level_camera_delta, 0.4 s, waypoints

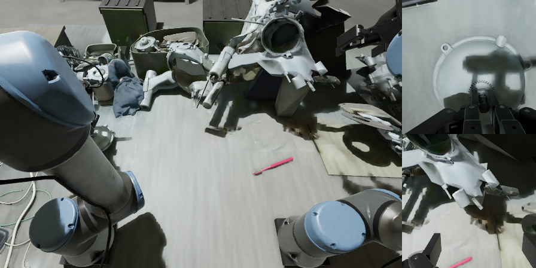R 405 320 497, 1 85 52, 100 0 -2, 88. L -432 679 506, 0 100 0, 100 0 -1, 13. Camera 773, 1 81 59, 100 -1 0

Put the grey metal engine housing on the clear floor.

L480500497500500500487
